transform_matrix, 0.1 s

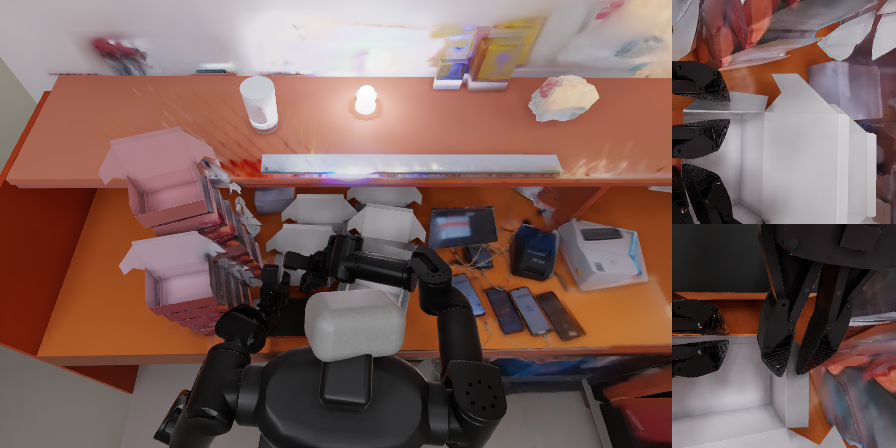R 420 158 41, 2 41 -91, 100 5 4, 4. L 447 233 76, 81 4 -59, 6 -100 0, 18. Camera -101 19 1321, 52 3 -85, 9 -100 2
right matrix: -0.059 0.998 0.020 0.420 0.912 0.046 0.407 0.158 0.406 0.043 -0.913 0.041; gripper: 0.004
left matrix: 0.588 0.056 0.807 0.447 0.036 -0.998 0.043 0.233 0.808 0.004 -0.589 0.076; gripper: 0.018

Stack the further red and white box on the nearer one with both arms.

right matrix: -0.057 0.998 0.011 0.416 0.914 0.048 0.403 0.157 0.402 0.033 -0.915 0.038; gripper: 0.000
left matrix: 0.590 0.054 0.806 0.454 0.035 -0.999 0.041 0.232 0.807 0.004 -0.591 0.060; gripper: 0.019
